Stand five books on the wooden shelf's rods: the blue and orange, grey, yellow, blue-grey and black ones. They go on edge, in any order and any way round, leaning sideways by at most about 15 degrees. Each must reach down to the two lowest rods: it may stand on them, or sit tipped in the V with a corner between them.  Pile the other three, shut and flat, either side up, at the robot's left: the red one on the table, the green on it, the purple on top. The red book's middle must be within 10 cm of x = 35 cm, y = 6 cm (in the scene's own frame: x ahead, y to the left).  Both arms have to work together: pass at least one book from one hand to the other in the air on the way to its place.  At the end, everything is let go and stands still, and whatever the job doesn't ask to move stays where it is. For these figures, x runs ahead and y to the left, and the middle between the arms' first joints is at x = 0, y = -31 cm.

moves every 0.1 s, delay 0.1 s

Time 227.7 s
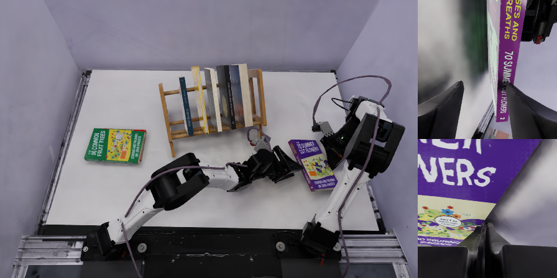C560 R610739357466590474575543550000 L577728352586531540532405505046

R471504490494502512500 L516464499502499489510
R471504490494502512500 L515457500502499491522
R472504490494502512500 L513451502502499491515
R473504490494502511500 L512459502500499498507
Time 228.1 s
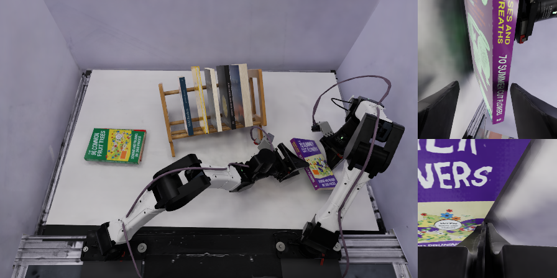C560 R607739357462588474573547549000 L581723352587527541528404504070

R484504493496501507500 L512463503499500504500
R494504496497501503500 L515463502499500508488
R501504499 L515467500499501512490
R503504500 L513476498499501515482
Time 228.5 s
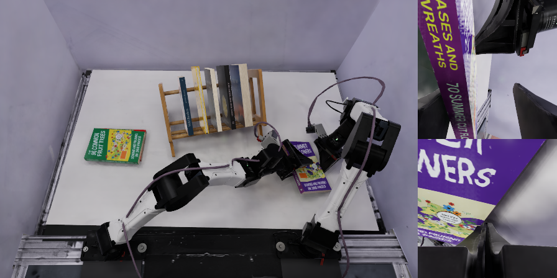C560 R601739355455585471571553546000 L583722354583539541539408507059

R504504501 L511486497499501518488
R505504501 L508499497498501521481
R506504502 L504510496496501524489
R506504502 L498513495496501519491
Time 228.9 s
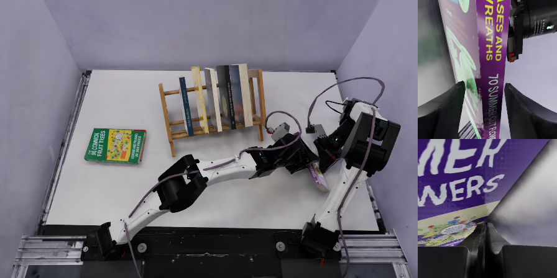C560 R601739354454584470570555545000 L588717355576551540553416508039

R506504502 L493513494497501514500
R506504502 L491514493498501509500
R506504502 L494509494498501506500
R507504503502499498500 L499499496
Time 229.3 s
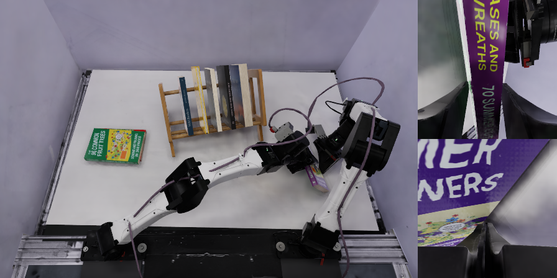C560 R601739354454583469570555545000 L586723354568562538564424510037

R507504503502499497500 L502490497
R507504503502499497500 L506482498502501496500
R507504504502499497500 L506482498502501496500
R507503504502499498500 L505483499502501496463
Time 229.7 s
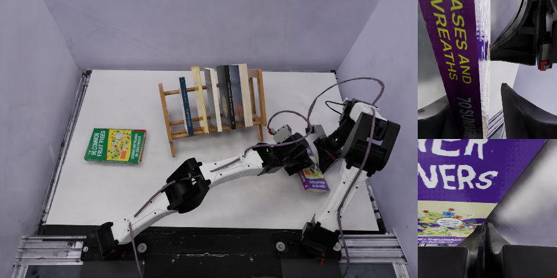C560 R601739354454583469570555545000 L585725354567564538566426511037

R507503503502499498500 L504485499501501496463
R507503503502499498500 L503487500501500497475
R505503504502499498500 L506484501501500495482
R505504504503499498500 L506484501501500495482
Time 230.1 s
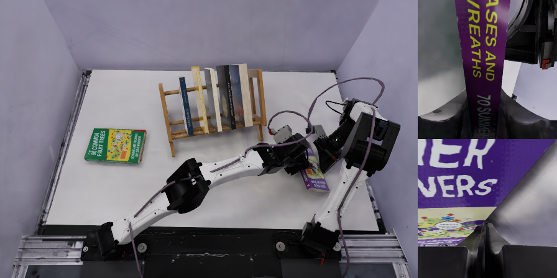C560 R601739354454583469570555545000 L585725353566565538567427510019

R505503504503499498500 L506484501501500495482
R505503504502499498500 L499474500501500496490
R505504504503499498500 L492465499501500498490
R505503504503499498500 L492465499
R505503504503500498500 L492467499
R505504504502500498500 L493475500
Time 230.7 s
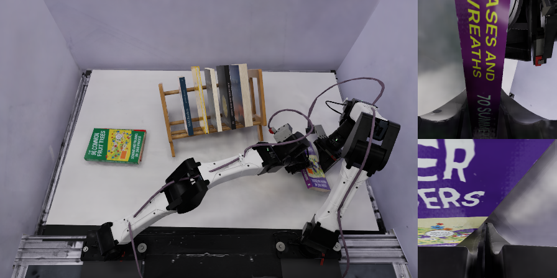C560 R601739354454583469570555545000 L585720353567564538566426510019

R505503504502499498500 L494485500
R505503503 L495489500
R504502502 L494489501
R504502502 L495490501
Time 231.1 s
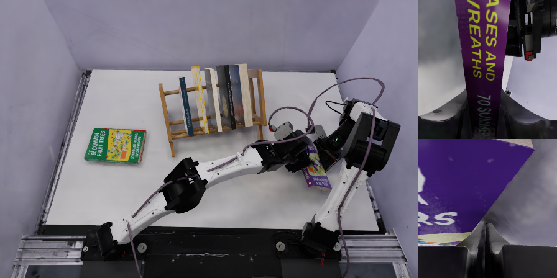C560 R601739354454583469570555545000 L584718353567564538566425509019

R504502502 L495492501
R504502502 L497498500
R504502502 L499502500
R504502502 L499505500
